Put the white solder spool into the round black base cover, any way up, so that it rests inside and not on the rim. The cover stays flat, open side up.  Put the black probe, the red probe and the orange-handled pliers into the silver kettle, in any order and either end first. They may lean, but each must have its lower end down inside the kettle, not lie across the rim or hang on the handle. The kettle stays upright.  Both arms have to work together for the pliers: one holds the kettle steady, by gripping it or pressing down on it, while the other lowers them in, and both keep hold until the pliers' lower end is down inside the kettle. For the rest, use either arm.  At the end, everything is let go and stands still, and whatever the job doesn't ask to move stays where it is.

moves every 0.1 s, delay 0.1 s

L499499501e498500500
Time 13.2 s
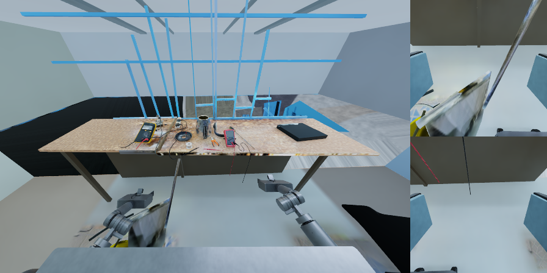C534 R604673367503567574600498498082e607637251 L403686354501566575600500499082e397640236 E500534

R500497502 L493492506503499499500e492499501
R500496502 L487488508505499498500e485498501
R500497501 L481484510506498497500e477496501
L477480513507498496500e470494502
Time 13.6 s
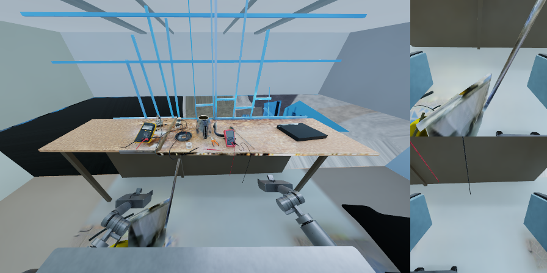C534 R604673367503567574600498498082e607637251 L400684355501563577600497501082e393639235 E500534

L474476514508499495500e464491503
L472471515509499494500e459487503
L471466515509499493500e455483503
L472462515509501491500e452478504
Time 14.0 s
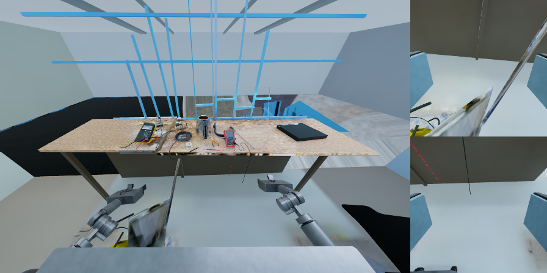C534 R604673367503567574600498498082e607637251 L389675360505554584599487503082e377635236 E500534

L474458514509502490500e449472505
L476454513508503489500e449467506
L480451511507504488500e451462508
L484447510505505487500e451455509
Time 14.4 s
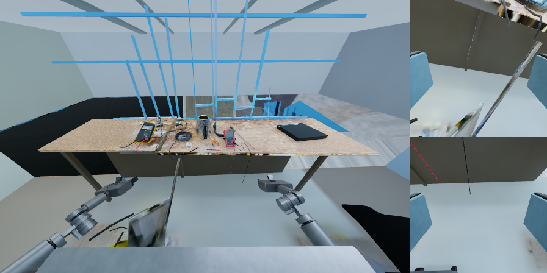C534 R604673367503567574600498498082e607637251 L379659365516543589595469498082e356622238 E500534

L489447507503507488500e454449511
L495444505502508487500e459445511
L499445502499509487500e464441513
L504445499497509486500e469437514
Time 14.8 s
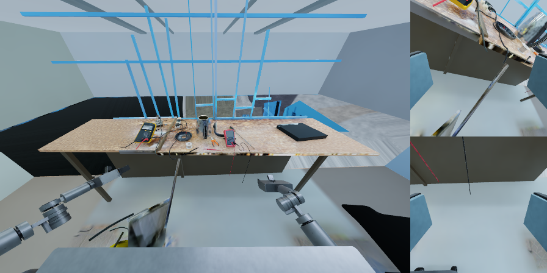C534 R604673367503567574600498498082e607637251 L376637367533535587585449488082e338601242 E500534

L509446496495509486500e475434514
L514449493492510487500e482434515
L516452492490510488500e489435516
L518455491489509489500e495437515
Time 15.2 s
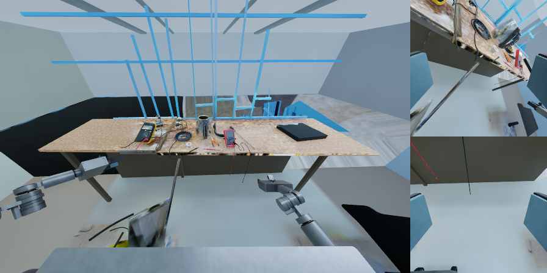C534 R604673367503567574600498498082e607637251 L381617364553535577569430485082e328574248 E500534

L521457489488508490500e501439514
L522461488488507492500e506444513
L522463488488506493500e510446512
L524473486487506494500e512454512
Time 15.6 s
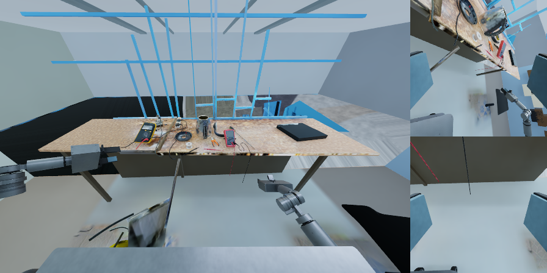C534 R604673367503567574600498498082e607637251 L388602359565540564556418494082e329549255 E500534

L521473487488505494500e513458510
L519477489489503496500e514464509
L517481490491503497500e513471507
L515483491493503497500e511477506
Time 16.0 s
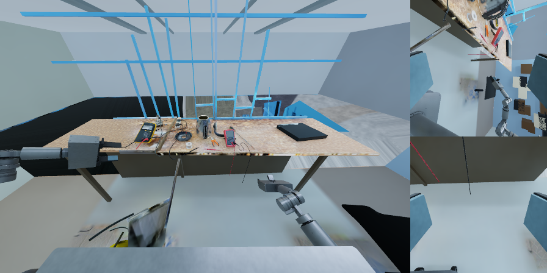C534 R604673367503567574600498498082e607637251 L397593354572546552549413508082e334533259 E500534

L510488494495502498500e508484504
L507491497e505490502
L504494499e502496500
L503495500
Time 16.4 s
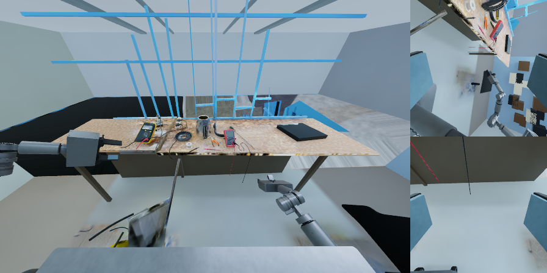C534 R604673367503567574600498498082e607637251 L400590352574548547547413513082e337527261 E500534

L503495500
L503495500
L503495500
L502497500
hold
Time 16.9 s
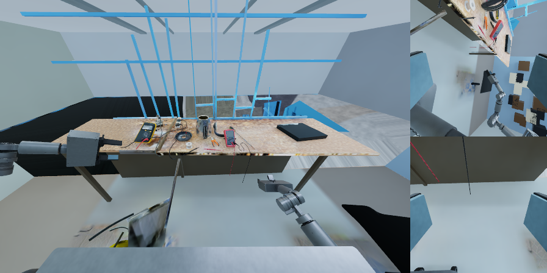C534 R604673367503567574600498498082e607637251 L400590352574547547547413513082e337526261 E500534

hold
R502499501e502500500
R508496502502501500500e507499498
R517491503505501500500e516498495
R525485504507501500500e524497493
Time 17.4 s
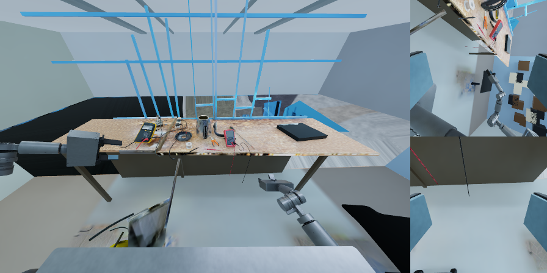C534 R606672368503565576600498497082e610636250 L400589352574547547547413513082e337526261 E500534

R532480504508502500500e531494491
R536475503510501500500e537491489
R538470502511500501500e542488486
R537465500511499501500e546483484
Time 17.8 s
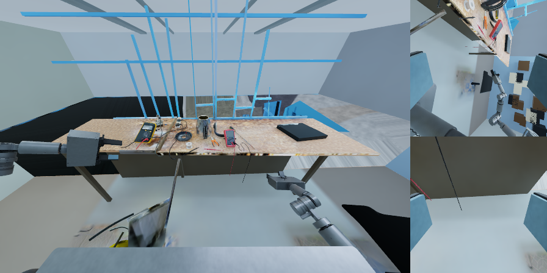C534 R620662369504554584600500495082e624633246 L400589352574547547547413513082e337526261 E500534

R534461497511497501500e549478483
R530457493511495502500e550472480
R523455489510493503500e551465479
R516454486509491503500e550459479
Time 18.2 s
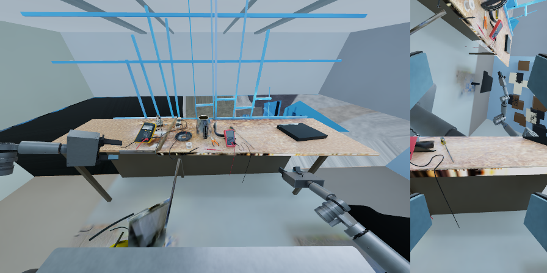C534 R632644368497538592600504502082e644622238 L400589352575547547547413513082e337526261 E500534

R508456482506489503500e546454480
R500458477504487504500e544446480
R493459473502485505500e539441482
R488465470498485506500e533438484
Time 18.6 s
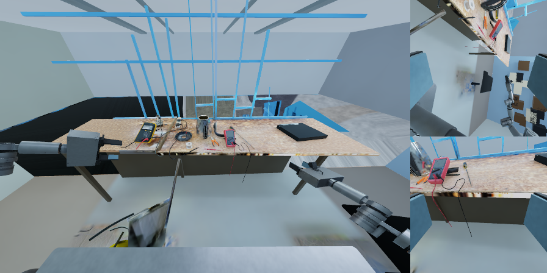C534 R633624360477528593597512520082e663602230 L400589352575547547547413513082e337526261 E500534

R482468466495485507500e527435487
R479473464493485506500e520434490
R475475460491485507500e514431493
R476479460488486507500e507434496
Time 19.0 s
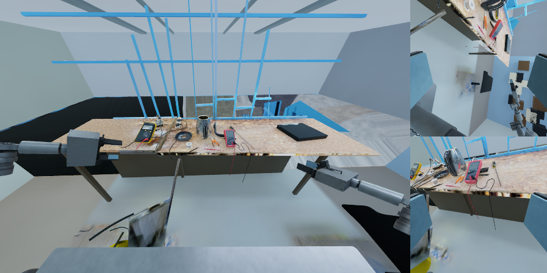C534 R624610345452530583588525541082e674574225 L400589352575547547547413513082e337526261 E500534

R475482459486487507500e502435499
R476484460485489506500e497438501
R478485462485490506500e493444502
R479487464485491505500e490448505
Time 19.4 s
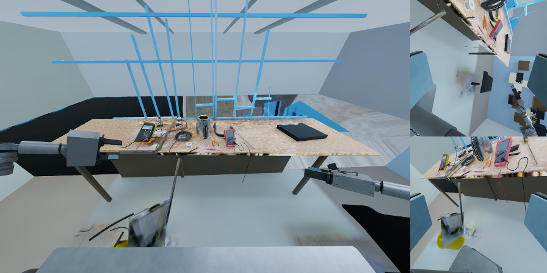C534 R612601327434539565575545549082e674547224 L400589352575547547547413513082e337526261 E500534

R482489469485493504500e488455505
R484489472487495504500e487461506
R487491476489496503500e487467505
R489493481491497503500e489474505
